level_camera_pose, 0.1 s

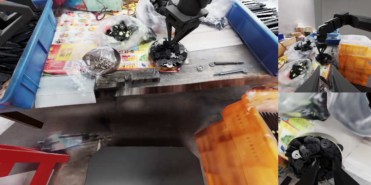R 108 252 336, -14 99 3, 80 10 59, 24. L -180 102 211, 95 -1 30, 30 0 -95, 21. Base. Camera 292, 0 87 50, 100 0 0
R527563334486599503580510559024 L455525303595499530530500405021 B500500500

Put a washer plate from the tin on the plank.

R527562334486599504581509559021 L455526303595499530530501405022
